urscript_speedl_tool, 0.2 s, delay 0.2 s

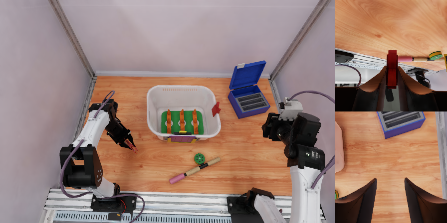R 404 709 343, 5 58 81, 100 0 -7, 44. L -182 852 321, 30 94 -12, 71 -14 69, 16. Camera 970, -1 86 51, 100 1 0

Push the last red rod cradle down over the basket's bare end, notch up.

speedl(in_tool([0.000, 0.000, 0.000, 0.00, 0.00, 0.00]), a=5) # right
rq_move(124) # right
speedl(in_tool([0.038, 0.078, -0.077, -0.14, 0.55, 0.33]), a=5) # left
rq_move(255) # left
